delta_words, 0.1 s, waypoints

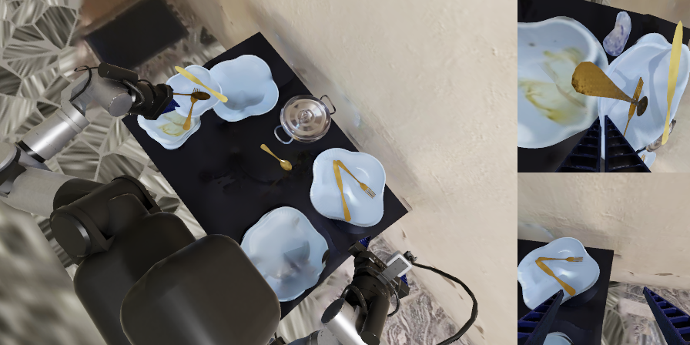R 338 880 9, 54 59 61, 73 4 -68, 103. L -266 956 467, 36 87 33, 65 -49 58, 6. Camera 1098, 0 97 25, 100 0 0

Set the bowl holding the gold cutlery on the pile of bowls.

L left 34 up 1 near 25 ccw 4 close 6
